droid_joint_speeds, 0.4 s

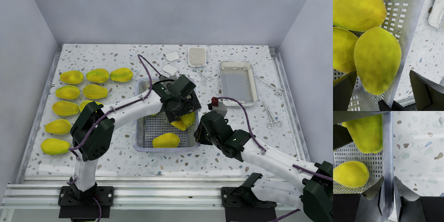R joints 44 63 33 -19 15 44, 222 -119 96, 65 26 -71, 2 -94 -33, 14. L joints -50 114 90 -36 -7 -68, 307 -80 111, 42 -33 -84, 24 -86 45, 85. Camera -159 7 962, 49 0 -87, 1 -100 0

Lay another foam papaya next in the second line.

[0.00, 0.00, 0.00, 0.00, 0.00, 0.00, 1.00, 0.00, 0.00, 0.00, 0.00, 0.00, 0.00, 0.00]
